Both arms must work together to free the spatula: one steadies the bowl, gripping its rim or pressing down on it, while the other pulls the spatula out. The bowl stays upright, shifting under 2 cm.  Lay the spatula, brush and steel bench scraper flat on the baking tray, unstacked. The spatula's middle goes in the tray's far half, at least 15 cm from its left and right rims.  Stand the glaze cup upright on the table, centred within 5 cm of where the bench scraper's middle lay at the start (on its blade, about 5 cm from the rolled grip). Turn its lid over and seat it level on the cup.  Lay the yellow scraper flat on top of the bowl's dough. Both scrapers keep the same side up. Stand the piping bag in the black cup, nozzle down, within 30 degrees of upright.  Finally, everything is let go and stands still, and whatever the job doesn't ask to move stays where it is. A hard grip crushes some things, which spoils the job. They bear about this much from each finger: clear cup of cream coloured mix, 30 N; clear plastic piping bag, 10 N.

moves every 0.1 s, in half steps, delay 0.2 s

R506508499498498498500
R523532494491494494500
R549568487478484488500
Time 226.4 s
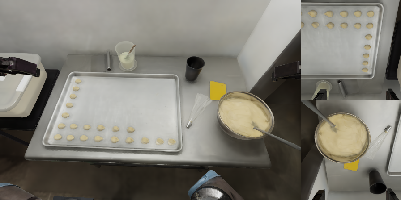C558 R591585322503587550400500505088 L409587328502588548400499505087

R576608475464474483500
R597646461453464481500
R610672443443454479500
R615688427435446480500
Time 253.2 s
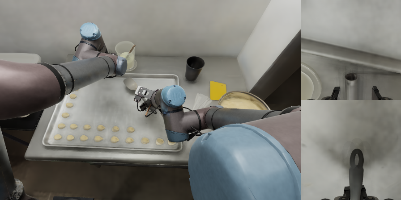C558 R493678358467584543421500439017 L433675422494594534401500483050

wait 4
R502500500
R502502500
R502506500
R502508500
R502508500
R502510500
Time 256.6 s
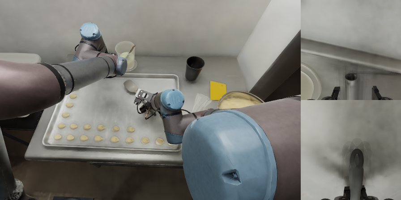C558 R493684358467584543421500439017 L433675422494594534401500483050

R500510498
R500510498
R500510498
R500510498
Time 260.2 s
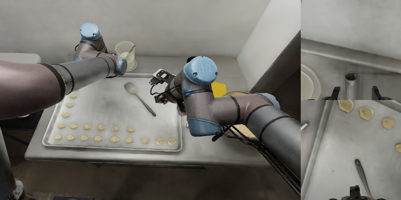C558 R513648341478593529406487470000 L433675422494594534401500483050

hold
hold
hold
R510506514498502498500
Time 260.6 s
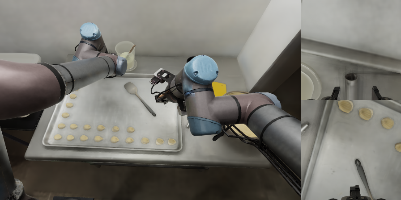C558 R514648341478593528405486471000 L433675422494594534401500483050

R541520554492508499500
R590542606484520497500
R652570660474532497500
R635562638476528498500
R684588664470536499500
R729612672465542500500
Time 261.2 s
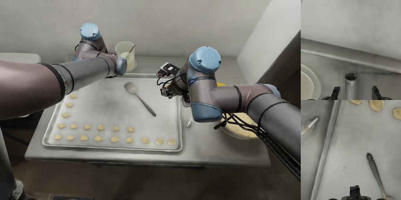C558 R522652352480595525404486478000 L433675422494594534401500483050

R693596637471534501500
R728618635469538502500
R670590592477528502500
R694606586475530504500
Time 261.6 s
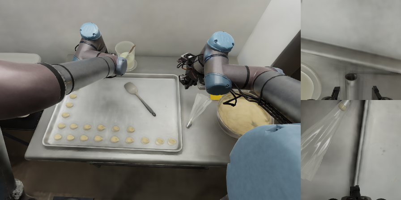C558 R545663372484597515401484495000 L433675422494594534401500483050

R692608574475530504500
R670598557479526504500
R625572539483520503500
R577546522489512502500
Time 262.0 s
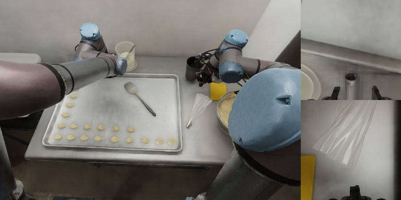C558 R568675383484598507402483509000 L433675422494594534401500483050

R541526509494506501500
R520514504
R510506500
R504504499
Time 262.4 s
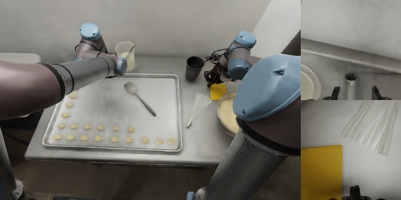C558 R580682387483598503403483517000 L433675422494594534401500483050

hold
hold
hold
hold
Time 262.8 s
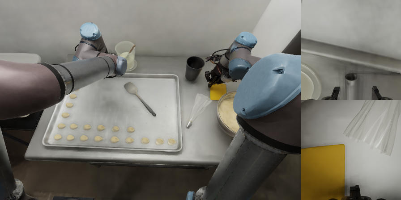C558 R581683387483599503403483517000 L433675422494594534401500483050

hold
R498502500
hold
R498506500
R498508498
R498508498
R500508498
R500508498
R500508498
R500508498
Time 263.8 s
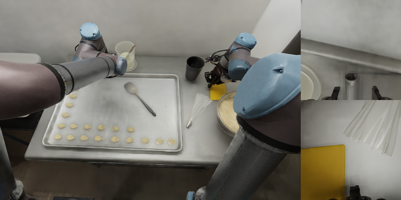C558 R581683387483599503403483517000 L433675422494594534401500483050

R500510498
R500510498
R500508498
R500508498
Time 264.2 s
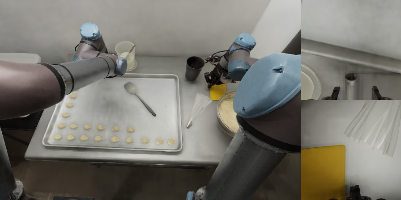C558 R581684387483599503403483517000 L433675422494594534401500483050

R500508498
R500508498
R502510498
R502510498
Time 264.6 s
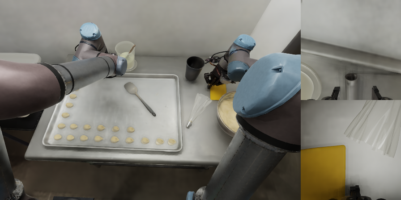C558 R581685387483599503403483517000 L433675422494594534401500483050

R502508498
R502508498
R500506498
R500506500
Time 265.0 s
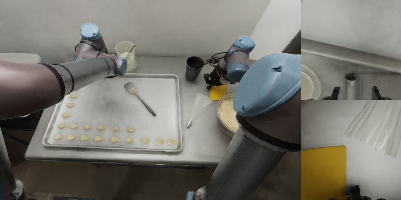C558 R581686386483599503403483517000 L433675422494594534401500483050

R500506500
R500506500
R500506500
R500508500
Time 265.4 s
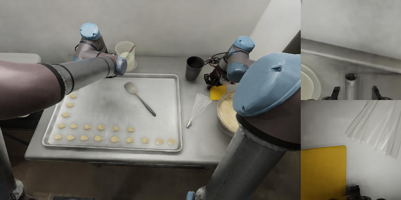C558 R581687386483599503403483517000 L433675422494594534401500483050

R500508500
R500508500
R500506498
R500506498
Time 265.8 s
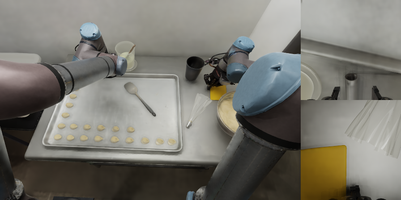C558 R581687386483599503403483517000 L433675422494594534401500483050

R500506498
R500506500
R502506500
R500508500
R500500500
hold
R500498500
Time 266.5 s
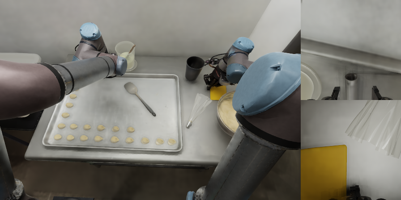C558 R581688387483599503403483517000 L433675422494594534401500483050

R500496498
R500494500
R500492500
R502490502
R502490502
R501492504
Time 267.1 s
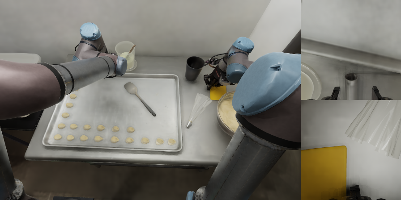C558 R581688386483599502403483517000 L433675422494594534401500483050

R502494502
R502494502
R502496502
R502496502
hold
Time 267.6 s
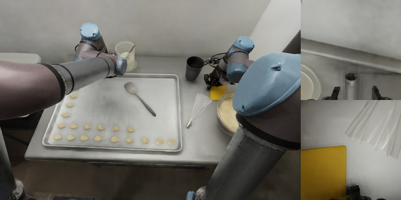C558 R581687386483599502403483517000 L433675422494594534401500483050

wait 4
R500504498
R500506498
R503510496
R503512496
R512512490
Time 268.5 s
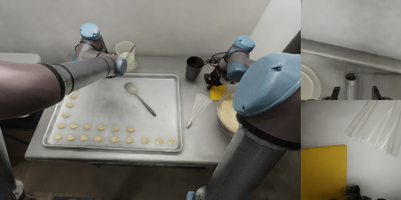C558 R581687387483599503403483517000 L433675422494594534401500483050

R523510488
R531508485
R538506482
R542504483
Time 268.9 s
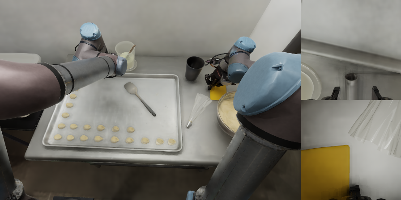C558 R583687386483599503403483517000 L433675422494594534401500483050

R544502482
R544502482
R544502482
R544502482
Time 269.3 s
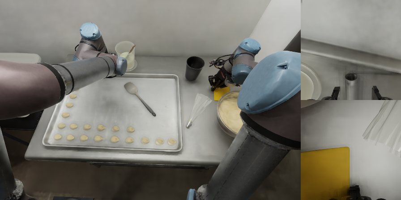C558 R587688384483599503403483517000 L433675422494594534401500483050

R544502482
R544502482
R544502482
R544502482
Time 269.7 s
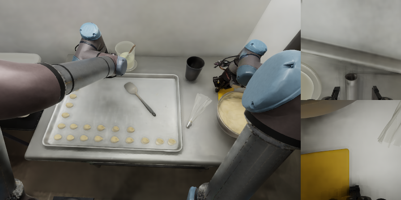C558 R593688382483599503403483517000 L433675422494594534401500483050

R544502482
R544502482
R544502480
R544502480
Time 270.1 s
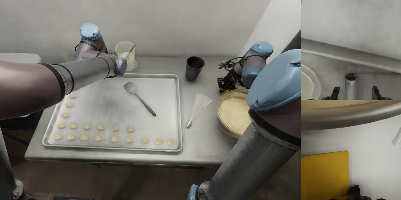C558 R598688381483599503403483517000 L433675422494594534401500483050

R544502480
R544502482
R544502482
R544502482
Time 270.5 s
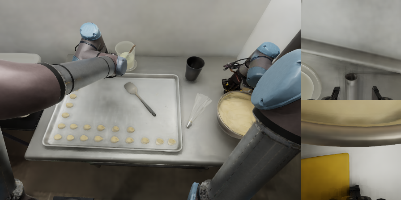C558 R604688379483599503403483517000 L433675422494594534401500483050

R544502482
R544502482
R542502481
R531502483
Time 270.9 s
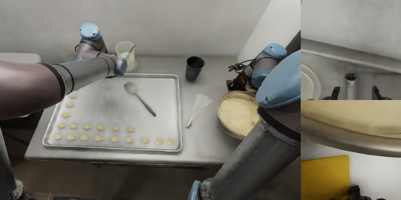C558 R609688377483599503403483517000 L433675422494594534401500483050

R531502485
R529502485
R527502487
R526502489
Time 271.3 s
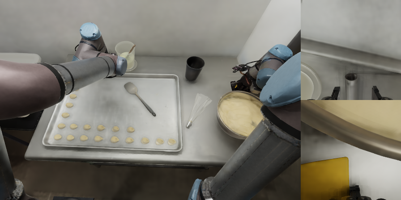C558 R614688375483599503403483517000 L433675422494594534401500483050

R525502488
R525502488
R522502490
R516478493
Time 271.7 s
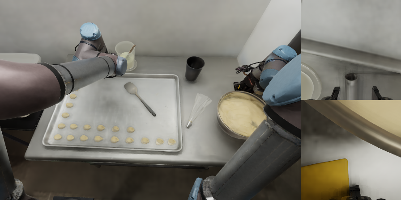C558 R617688374483599503403483517000 L433675422494594534401500483050

R509452494
R505452497
R502460498
R502476500
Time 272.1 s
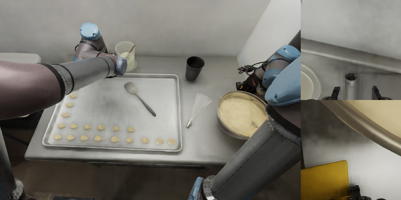C558 R619686373483599503403483517000 L433675422494594534401500483050

R500488500
R500494500
hold
hold
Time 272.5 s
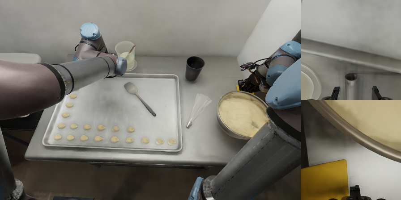C558 R619682372483599503403483517000 L433675422494594534401500483050

R500504500
R500506500
R500506500
R500506500
R498506500
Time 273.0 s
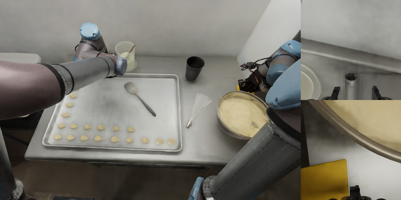C558 R619681373483599503403483517000 L433675422494594534401500483050

R498504498
hold
hold
hold
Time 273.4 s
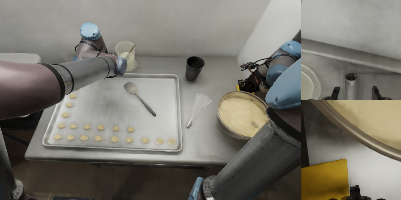C558 R619682373483599503403483517000 L433675422494594534401500483050

hold
R509498496515504509500
R518498491528508515500
R530494489536510527514
R537492488541510534507
R532492492533508528507
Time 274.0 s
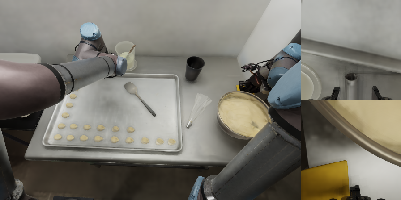C558 R620683372480598507404479518000 L433675422494594534401500483050

R534492494526506533507
R535490496520504536495
R531492498514502533500
R535494498512500537507
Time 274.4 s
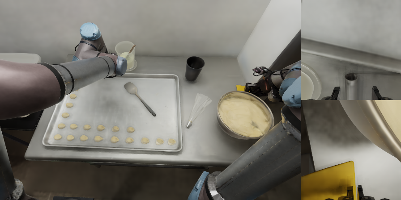C558 R624682370468592522408464517008 L433675422494594534401500483050

R539494499513500541507
R535494500510498534507
R539494499509498538507
R541492499509498540500
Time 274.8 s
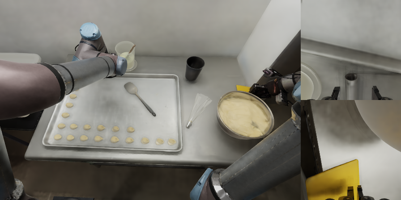C558 R628682370454585526415449515010 L433675422494594534401500483050

R535494500508500536500
R538494501507500538500
R541494499507500540500
R536494501506500534500
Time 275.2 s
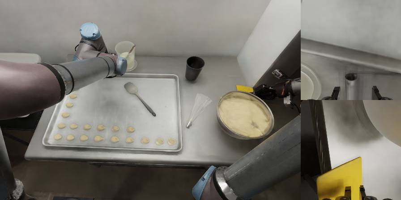C558 R632681370441575529424436512014 L433675422494594534401500483050

R539494499507500538500
R541494499507500540500
R535494500506500534500
R539496499507500538512
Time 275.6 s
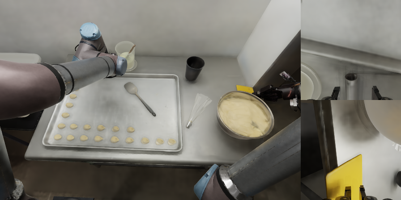C558 R636681369430564530436424511014 L433675422494594534401500483050

R541496499507500540512
R535498500506500534512
R536504501508502536512
R536508501507502540500
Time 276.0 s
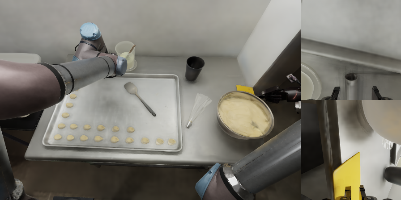C558 R640680369420551531449415508019 L433675422494594534401500483050

R533510500506502534500
R531516499507504538500
R528522501509504542500
R522520500508504536500
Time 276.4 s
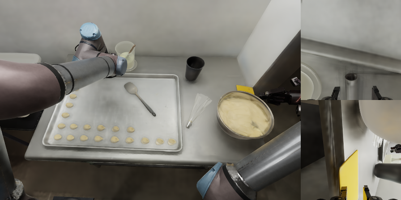C558 R644681369413537533463408506026 L433675422494594534401500483050

R518526501511504543500
R514530503509506548500
R503528505510506547500
R493526507508506544500
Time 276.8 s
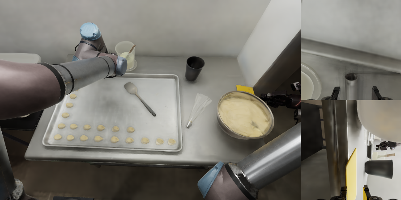C558 R647684369409521535479402504026 L433675422494594534401500483050

R482518511506504532500
R471512515505502519500
R467506516502502511500
R462504519
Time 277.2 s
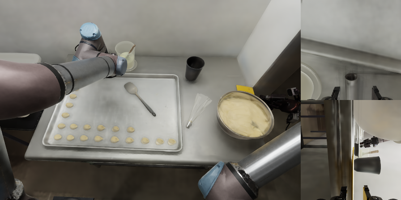C558 R646687369407503538497400501026 L433675422494594534401500483050

R462502518
R463500516
R474498511502500500474
R484496509502500498474
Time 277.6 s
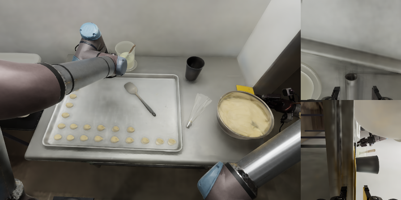C558 R641688371408500538501400500026 L433675422494594534401500483050

R491496506502500498474
R497496504
R500496502500500498487
hold
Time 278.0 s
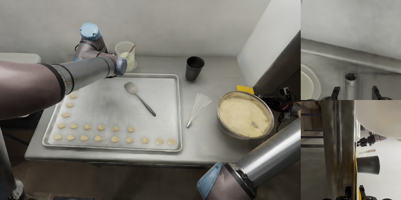C558 R639688372408499538501400500008 L433675422494594534401500483050

hold
hold
hold
hold
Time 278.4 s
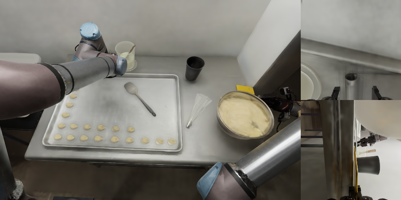C558 R639687372408500538500400500003 L433675422494594534401500483050

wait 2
R498478500
R498456502
R485428505
R472406511
R463382512
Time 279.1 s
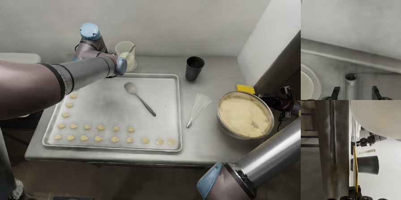C558 R639685373408500538500400500003 L433675422494594534401500483050

R461366513
R467352504
R474342497498500498497
R474344475493500484497
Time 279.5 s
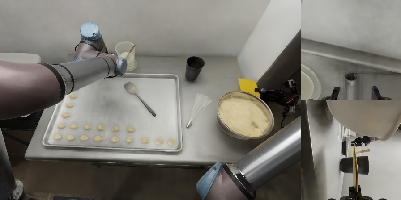C558 R635672374408500538500400500003 L433675422494594534401500483050

R471350458487500469497
R464356439483500458497
R463364426479500449497
R468400439483500458497
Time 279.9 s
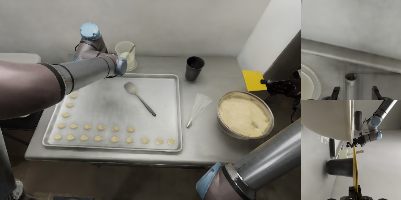C558 R632653372408506538494400502003 L433675422494594534401500483050

R477434457487500471497
R488464475493502482497
R494484487497500491497
R497492493
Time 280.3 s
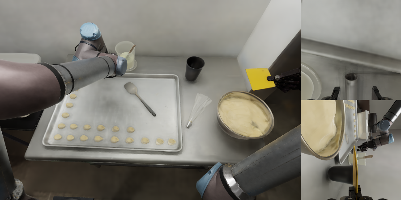C558 R628640365410525537477403509003 L433675422494594534401500483050

R499498496
hold
hold
hold
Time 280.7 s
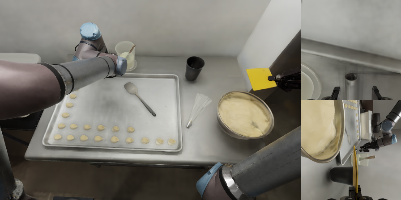C558 R628638364411528536474404510003 L433675422494594534401500483050

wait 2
R497502485
R482502444497500495497
R457508389496500491497
R428514336493500484497
R401524305491502482497
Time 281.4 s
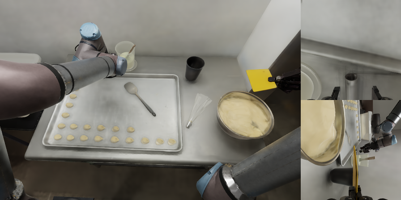C558 R627638361411528536474404510003 L433675422494594534401500483050

R389534305491502482497
R401534338493502484497
R427528389494500489497
R455520435497500493497
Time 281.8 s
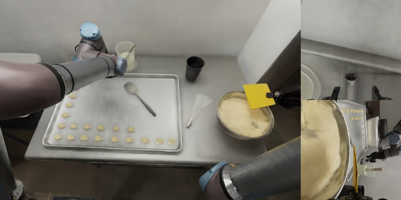C558 R617640340413535536468406513003 L433675422494594534401500483050

R476510465
R489506484
R493502493
R496500497
